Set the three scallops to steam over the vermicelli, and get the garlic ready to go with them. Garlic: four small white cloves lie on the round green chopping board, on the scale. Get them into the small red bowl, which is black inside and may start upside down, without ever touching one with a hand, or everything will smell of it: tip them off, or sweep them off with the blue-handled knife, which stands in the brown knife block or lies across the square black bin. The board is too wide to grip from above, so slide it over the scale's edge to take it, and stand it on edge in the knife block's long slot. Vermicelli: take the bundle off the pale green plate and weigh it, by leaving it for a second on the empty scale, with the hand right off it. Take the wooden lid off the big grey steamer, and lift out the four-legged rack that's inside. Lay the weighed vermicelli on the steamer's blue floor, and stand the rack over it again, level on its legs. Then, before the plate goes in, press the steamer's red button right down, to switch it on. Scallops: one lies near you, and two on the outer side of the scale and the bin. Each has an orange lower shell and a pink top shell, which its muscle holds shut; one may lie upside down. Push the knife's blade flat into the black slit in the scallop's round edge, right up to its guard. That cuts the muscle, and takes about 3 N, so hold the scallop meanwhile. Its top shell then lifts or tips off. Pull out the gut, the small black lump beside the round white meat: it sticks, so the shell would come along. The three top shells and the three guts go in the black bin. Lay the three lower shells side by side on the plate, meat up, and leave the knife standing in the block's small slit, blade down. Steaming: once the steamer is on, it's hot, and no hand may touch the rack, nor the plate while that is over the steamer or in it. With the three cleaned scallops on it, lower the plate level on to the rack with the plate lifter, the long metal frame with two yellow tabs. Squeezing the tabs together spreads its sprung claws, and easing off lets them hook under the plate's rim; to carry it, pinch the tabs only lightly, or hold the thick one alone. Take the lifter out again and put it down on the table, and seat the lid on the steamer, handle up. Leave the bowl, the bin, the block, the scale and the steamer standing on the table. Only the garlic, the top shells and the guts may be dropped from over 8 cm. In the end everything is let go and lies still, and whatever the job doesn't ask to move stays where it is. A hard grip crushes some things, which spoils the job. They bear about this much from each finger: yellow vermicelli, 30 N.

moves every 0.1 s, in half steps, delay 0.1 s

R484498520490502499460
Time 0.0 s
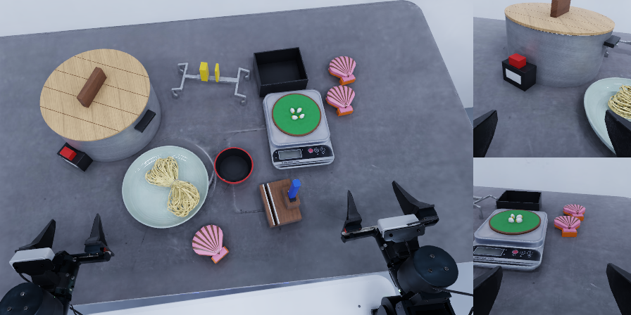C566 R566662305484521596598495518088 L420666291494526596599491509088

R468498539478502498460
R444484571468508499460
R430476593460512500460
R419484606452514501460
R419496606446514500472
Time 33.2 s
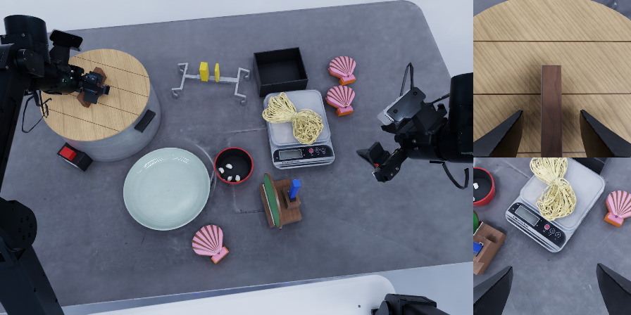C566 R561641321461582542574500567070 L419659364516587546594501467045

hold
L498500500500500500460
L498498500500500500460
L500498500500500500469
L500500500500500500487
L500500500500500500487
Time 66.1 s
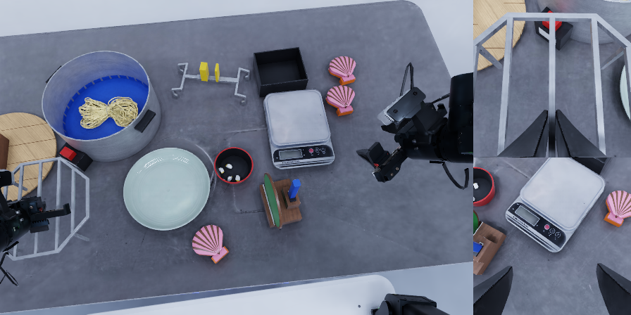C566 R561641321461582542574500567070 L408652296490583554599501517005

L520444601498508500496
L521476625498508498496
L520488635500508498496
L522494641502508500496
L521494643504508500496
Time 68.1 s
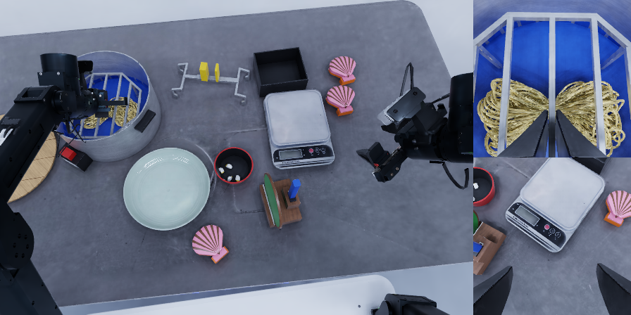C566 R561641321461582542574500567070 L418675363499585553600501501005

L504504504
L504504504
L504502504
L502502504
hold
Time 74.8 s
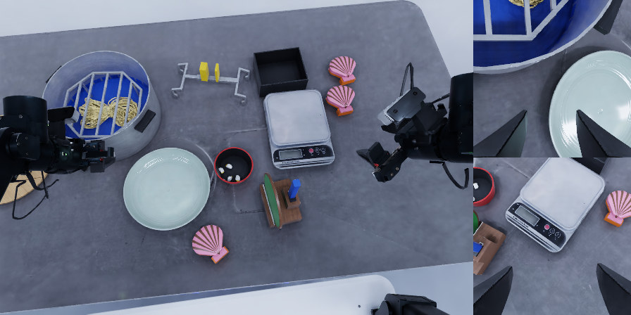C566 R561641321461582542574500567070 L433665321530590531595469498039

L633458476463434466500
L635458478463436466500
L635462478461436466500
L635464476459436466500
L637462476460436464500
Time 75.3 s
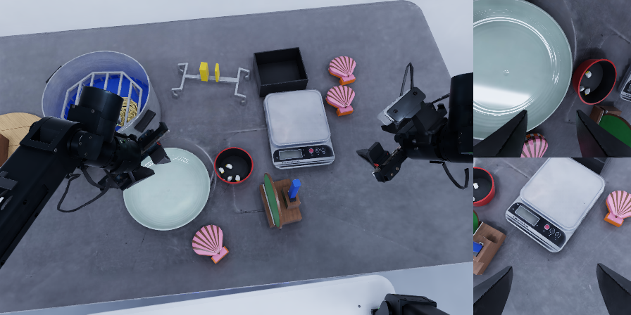C566 R561641321461582542574500567070 L465658315539590518574457551039

L637460476460436464500
L639458478460436464500
L641458480460436464500
L641458480460436464500
L641456480460436464500
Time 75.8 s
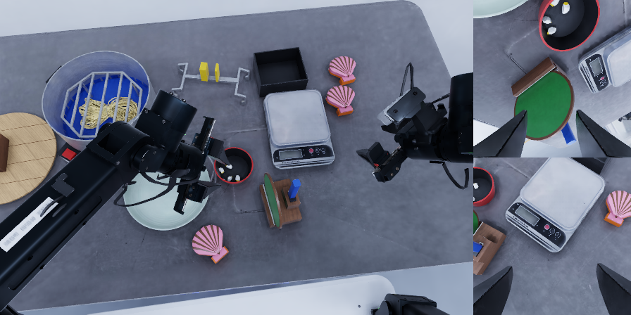C566 R561641321461582542574500567070 L497653309553584511531469590039

L630470483458434476500
L618486488457432487500
L571510497463444506500
L532524503470456521500
L501516506482476516500
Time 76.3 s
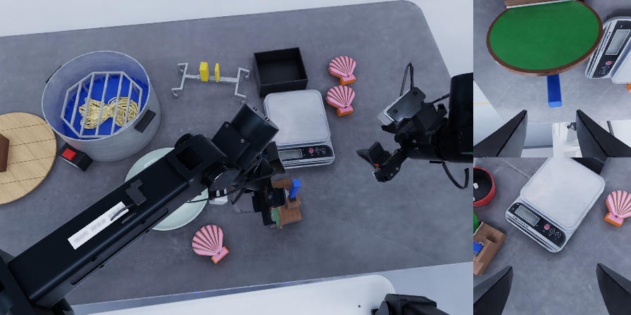C566 R561641321461582542574500567070 L523652306554583511485496599039

L494502501491488507500
L498488500
L502486502
L502488502
L502488502
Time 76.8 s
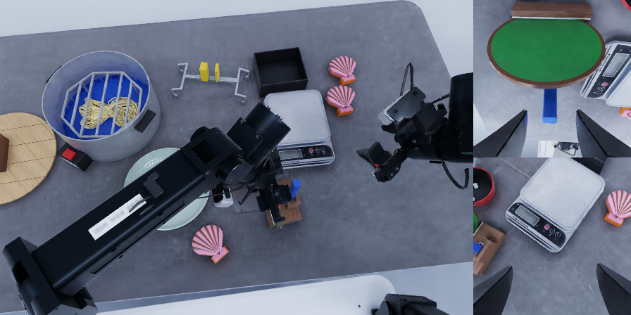C566 R561641321461582542574500567070 L522655306548587510477501597039

L502490502
L500494500
L502496498
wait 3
L512512499
L522526500
L530540501
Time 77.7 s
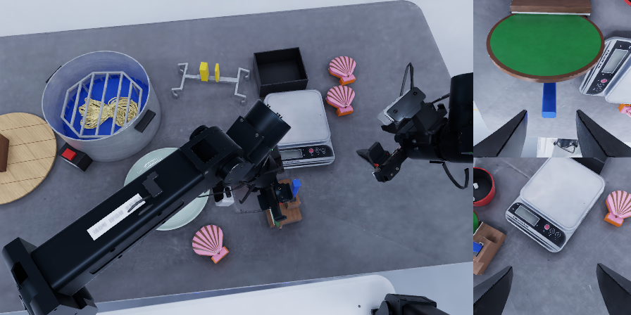C566 R561641321461582542574500567070 L523655306549587511477501597039

L532548503
L527544507
L523540508
L511526507
L504514504
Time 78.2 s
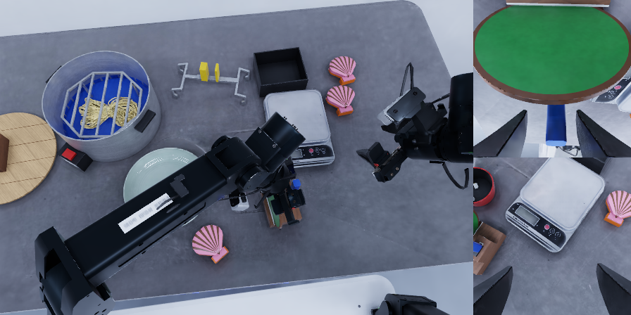C566 R561641321461582542574500567070 L529663307549586510478502597039

L502506504
L500504502
L500504502
L500504502
L500504502
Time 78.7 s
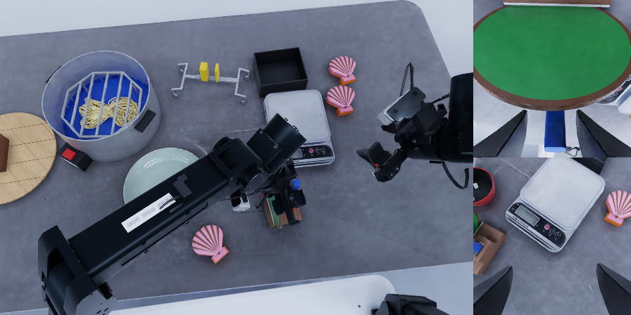C566 R561641321461582542574500567070 L530664307549586510477502597039

L500504502
hold
hold
hold
hold
R500500500500500500485 L500500500500502500461
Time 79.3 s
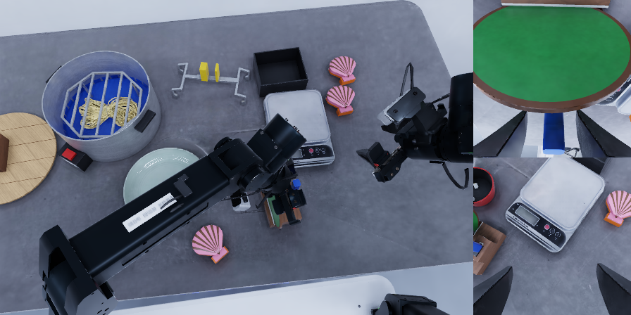C566 R561641321461582542574500567070 L530664307549587510477501597039

R500500500500500500485 L500500500500500500461
R500500500500500500491 L500500500500500500474
L500500500500500500486
L500500500500500500486
L500500500500500500486
hold
L500476500
L500454500
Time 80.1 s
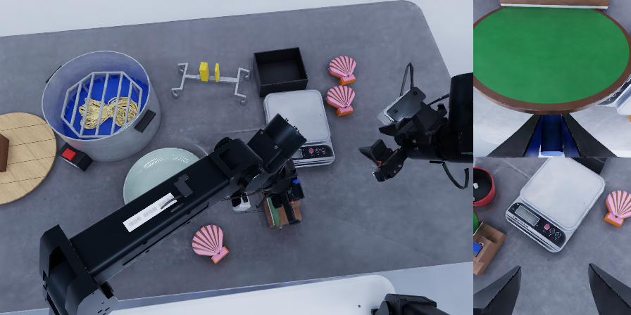C566 R561641321461582542574500567056 L530664307549587511477501597014

L500436498
L498434496
L500436496506504483490
L500440496512506463490
R482508484502500502500 L506432501520506442490
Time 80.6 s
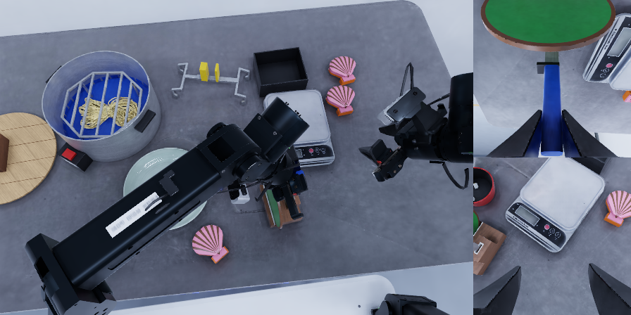C566 R561641321461582542574500567056 L529651307553584512478501597015

R461516466 L513422507528508428490
R434528439506502505500 L493420505541520436490
R420536423507504507500 L468418503554528447490
R410540416507506509500 L422432498572540485490
R408542418509510509500 L392450495587546515490
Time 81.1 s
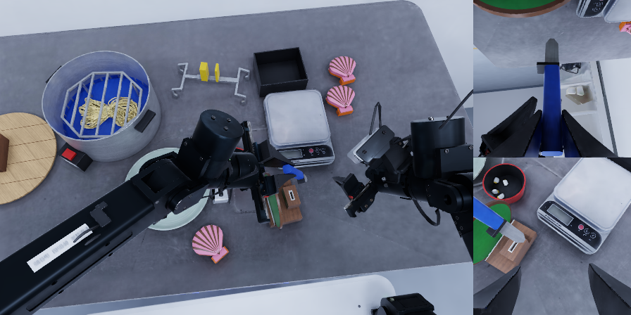C566 R549647309458580543571500570056 L525640307582554520485488598015

R406542418509512509500 L372468489593546536490
R406538418509514509500 L369482484592548544490
R407540424509514511500 L370486489594550544490
R407542428511516511500 L372490493594552542490
R403548446511516513500 L377498505594556540490
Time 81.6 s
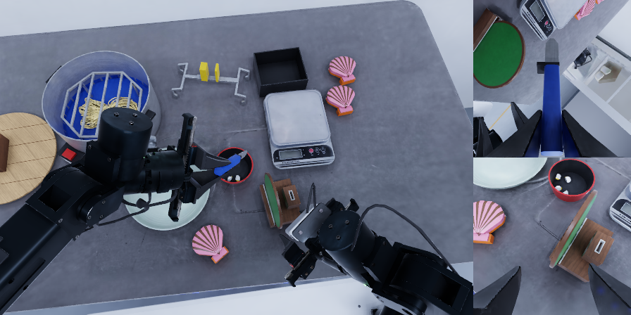C566 R522659284453575547570499572056 L493632305576557530529428563014

R398552459511516513500 L382502514595560536490
R394558477508514515500 L391512527593566534490
R391562487508512515500 L400514534593570532490
R410550495509510513500 L407522543594576528490
R428536499509508513500 L410524549592578526490
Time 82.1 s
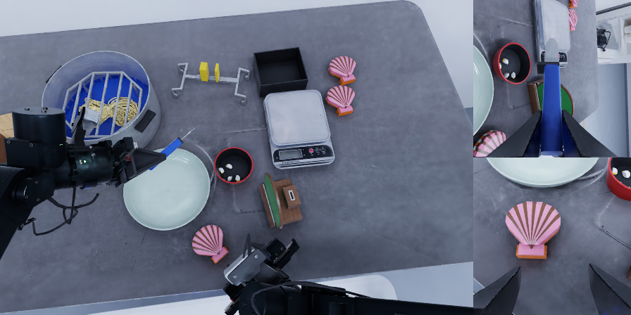C566 R499676274452571553573498569056 L465637311575556535563423490014

R459510504507506511500 L412526551592580526490
R485498508503506506500 L412526549592580526490
R497490510504506504500 L413526545590578523490
R501494508504504502500 L415528543588576523490
R501496508 L432520535577566518490
